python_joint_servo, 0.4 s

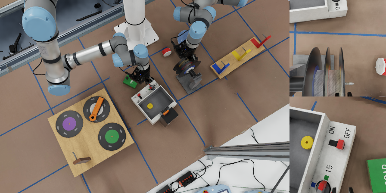R joints 26 -61 115 -101 94 137, 396 -151 118, 19 -6 -98, -90 -42 -15, 23. L joints -37 -130 -114 -66 -115 26, 418 137 223, 2 0 -100, -100 -2 -2, 17. Camera 787 -377 1445, -22 13 -97, 50 86 0
right.servo_j([0.448, -1.062, 2.000, -1.764, 1.638, 2.393])
right.gripper.move(0.023)
left.servo_j([-0.647, -2.267, -1.997, -1.148, -2.004, 0.454])
left.gripper.move(0.017)

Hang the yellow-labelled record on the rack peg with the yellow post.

right.servo_j([0.171, -1.392, 2.182, -1.488, 1.149, 1.933])
right.gripper.move(0.029)
left.servo_j([-0.645, -2.261, -1.992, -1.159, -2.003, 0.453])
left.gripper.move(0.000)
